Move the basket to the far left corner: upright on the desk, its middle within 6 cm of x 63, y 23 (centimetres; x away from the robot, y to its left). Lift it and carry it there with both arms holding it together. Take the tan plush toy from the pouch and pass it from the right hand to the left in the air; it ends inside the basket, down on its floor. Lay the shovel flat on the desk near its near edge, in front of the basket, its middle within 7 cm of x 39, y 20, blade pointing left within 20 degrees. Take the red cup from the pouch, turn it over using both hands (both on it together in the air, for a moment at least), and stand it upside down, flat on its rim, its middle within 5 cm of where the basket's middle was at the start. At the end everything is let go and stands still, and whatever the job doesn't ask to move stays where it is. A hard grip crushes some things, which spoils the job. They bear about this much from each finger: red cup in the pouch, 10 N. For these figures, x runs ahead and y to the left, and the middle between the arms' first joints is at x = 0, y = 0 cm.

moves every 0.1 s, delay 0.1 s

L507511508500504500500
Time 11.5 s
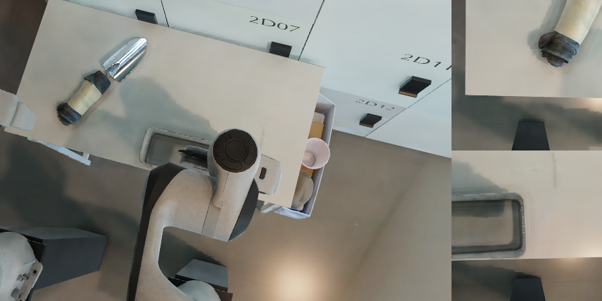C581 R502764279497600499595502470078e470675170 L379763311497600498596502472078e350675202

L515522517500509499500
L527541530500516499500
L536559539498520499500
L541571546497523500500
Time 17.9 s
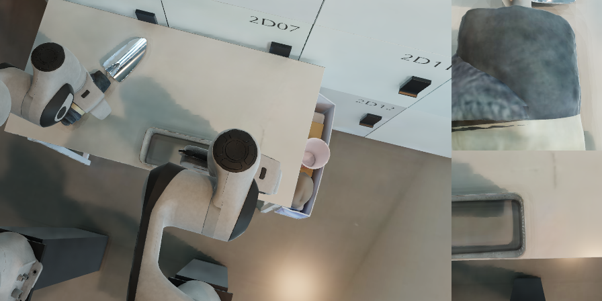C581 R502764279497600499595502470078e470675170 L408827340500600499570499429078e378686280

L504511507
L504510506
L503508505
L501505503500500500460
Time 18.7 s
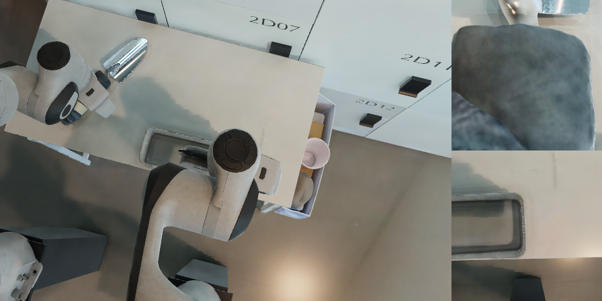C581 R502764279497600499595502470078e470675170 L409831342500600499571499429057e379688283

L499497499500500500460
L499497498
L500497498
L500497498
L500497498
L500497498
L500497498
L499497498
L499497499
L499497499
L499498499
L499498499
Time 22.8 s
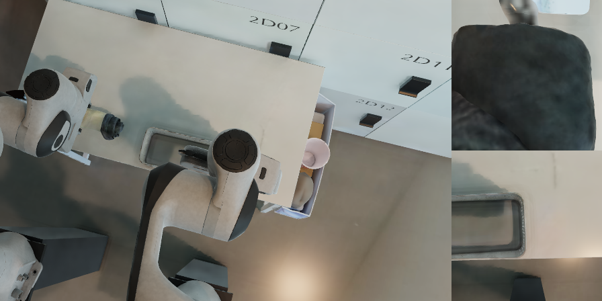C581 R502764279497600499595502470078e470675170 L409817322501600499532500595057e378676261

L504537506501495501490
L505531507501497501490
L506525509
L506519510
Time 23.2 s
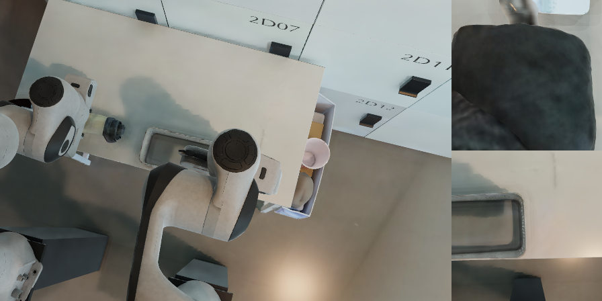C581 R502764279497600499595502470078e470675170 L408824321500600499528501596057e383679265

L506516510
L506515510
L505515509
L505514509
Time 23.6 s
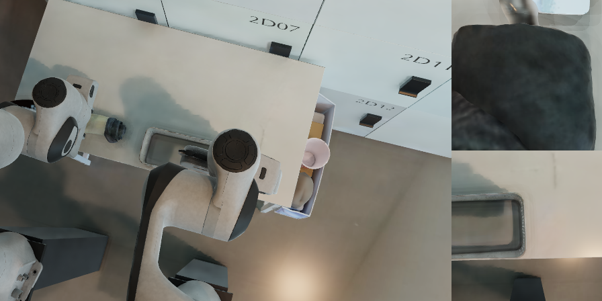C581 R502764279497600499595502470078e470675170 L409827321500600499527501596057e384681267

L505512509
L505511509
L505510509
L505510509
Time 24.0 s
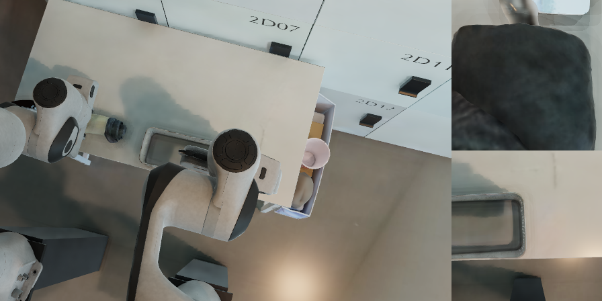C581 R502764279497600499595502470078e470675170 L409827322500600499527501596057e385681268

L504510508
L503508505
L502505503
hold
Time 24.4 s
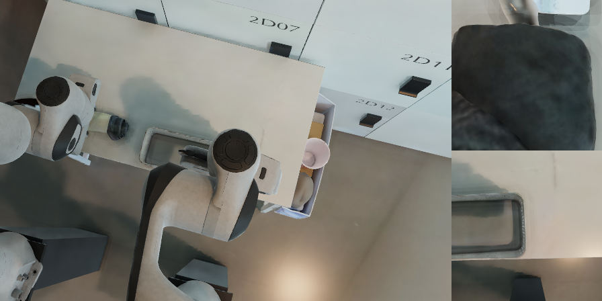C581 R502764279497600499595502470078e470675170 L410830324500600500526500597057e386683271

hold
L499497499
L499497498
L499497498
L499497498
L499497498
L499498498
L499497498
L499498498
L499498498
L499498498
L499497498
L499497499
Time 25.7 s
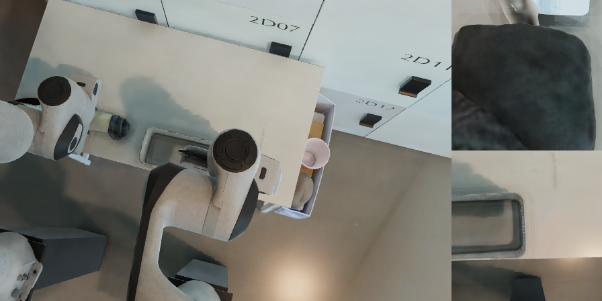C581 R502764279497600499595502470078e470675170 L410830324500600500526500597057e387684271

L500498500
hold
hold
hold
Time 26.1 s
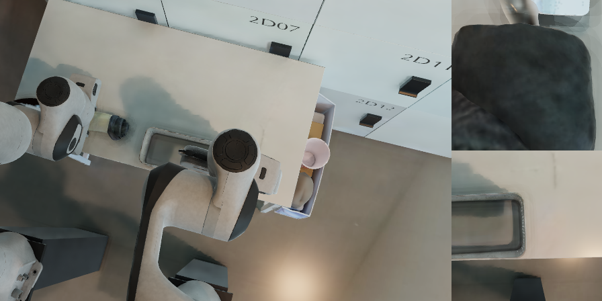C581 R502764279497600499595502470078e470675170 L410830324500600500526500597057e386683271

hold
L500501500500500500523
L500501500500500500523
L500501500500500500522
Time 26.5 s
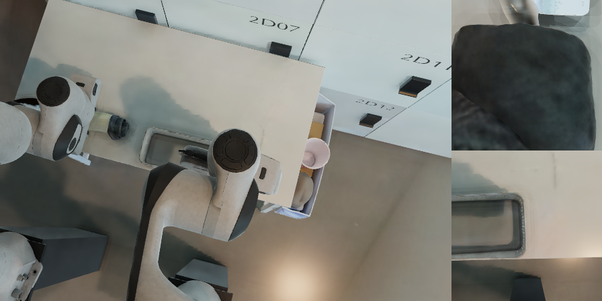C581 R502764279497600499595502470078e470675170 L410830324500600500526500597065e386683271

hold
hold
hold
hold
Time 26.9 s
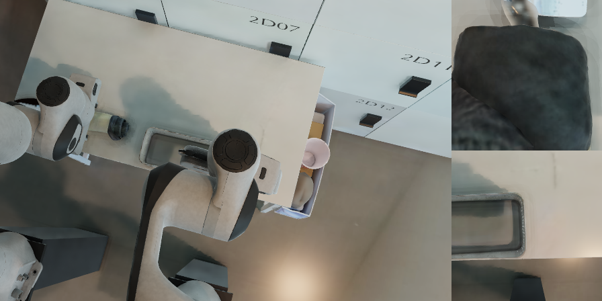C581 R502764279497600499595502470078e470675170 L410830324501600500526500597077e386683270

hold
L500484500
L500466500
R500510501500500500481 L504445496500506500483
R500520503500499500481 L508429491500513500483
R500538505501499501494 L517441483500524500494
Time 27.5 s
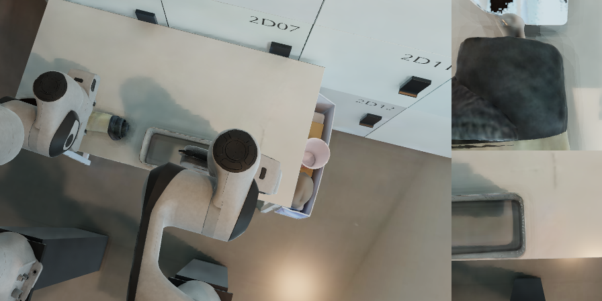C581 R502765279498600499595502470058e471675171 L411822325501600500530500596059e383680266

R500552507500498501509 L522460477500532499510
R499564509500498502500 L525482474501539500500
R499570510499497503500 L526497475501543501500
R499571511499497504500 L528503476501544502500
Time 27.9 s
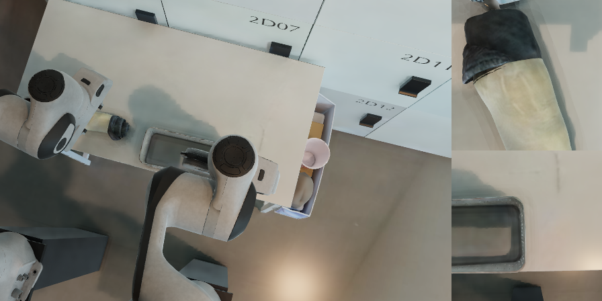C581 R502777280498600502596502471059e473673178 L418809320505600500558497581061e374673254

R499570511499497504500 L529503479502544502500
R500564511499498503500 L530501480502544501500
R500558511499498503500 L530500481502544501500
R500549510499499503500 L531500482502544500500
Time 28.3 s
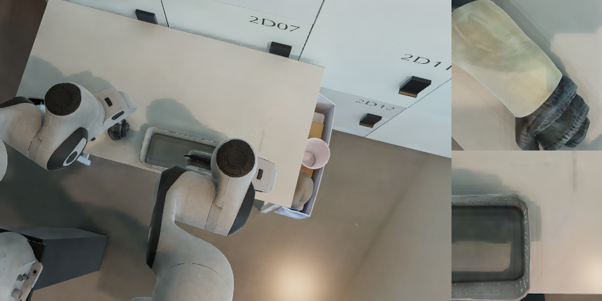C581 R502796283497600503596504473059e478669196 L426809312505600499588496547061e375673253

R501542510 L532499483502544500500
R502533510 L532499485502541500500
R502528510 L531499486502538500500
R502522509 L529503489501532500500
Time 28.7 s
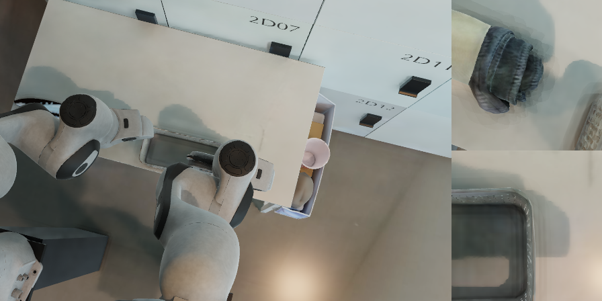C581 R502807284495600502596505473059e482669212 L434808306506600498600495505061e377673251

R502519508 L527508491501527500500
R501516507 L524515495500518501500
R501514506 L522521498500512501500
R501513506 L519523502500507501500
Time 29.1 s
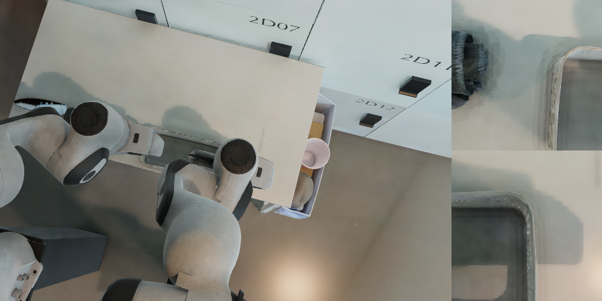C581 R502811286495600502596505473059e484670218 L440808302506600498597494478061e379673251

R501512505 L517523503500504501500
R501511505 L515521504
R501510505 L514518504
R501510505 L513515504
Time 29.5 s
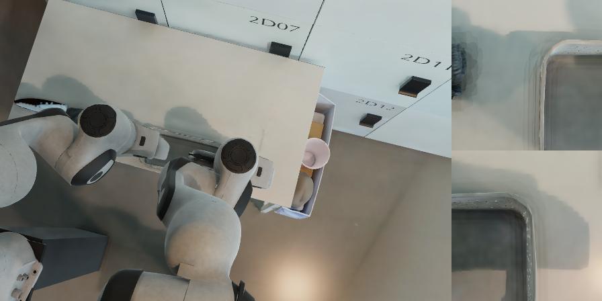C581 R502813286495600502596506473059e484671221 L443812302506600498596494474061e382675254

R501510504 L512513503
R500509504 L511511503
R500508504 L510510502
R500506504 L509509502
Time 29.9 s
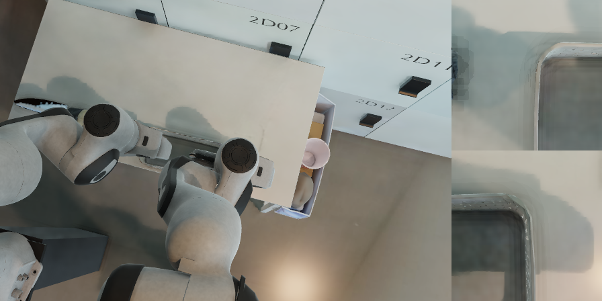C581 R503814286495600502596506473059e484672222 L444813302505600498596494474061e384676255

R500506504 L508509502
R500505503 L508508502
R500505503 L508508502
R500504502 L507508502
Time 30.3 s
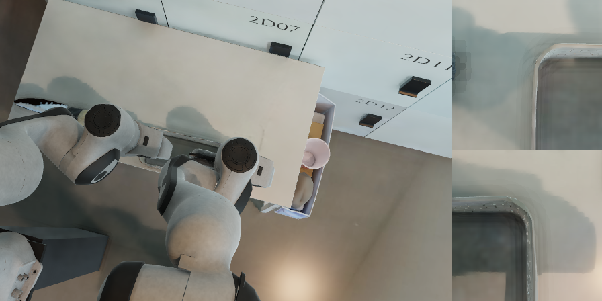C581 R503815287494600502596506473059e484672224 L444814302506600498596494474061e385676256

R500503501 L505507502
L503504502
hold
L499498501
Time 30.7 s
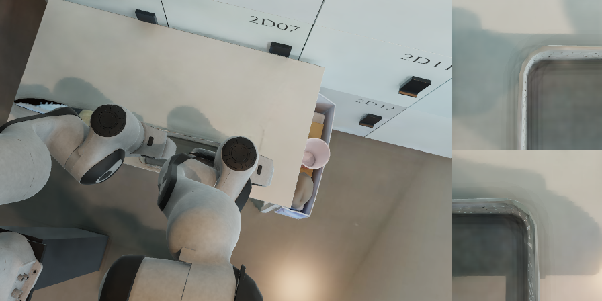C581 R503816287494600501596506474059e485672226 L446816303505600498596494473061e387678257

R501498500 L498497500
R501498500 L498497500
R500498499 L498497500
L498497499
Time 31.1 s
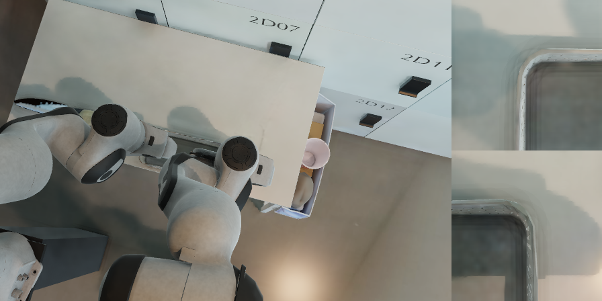C581 R503816287494600501596506474059e485673226 L446816303505600498596494473061e388678258

L498497499
L498497499
L498497499
L498497499
L498497499
L498498499
L497499498
L497499498
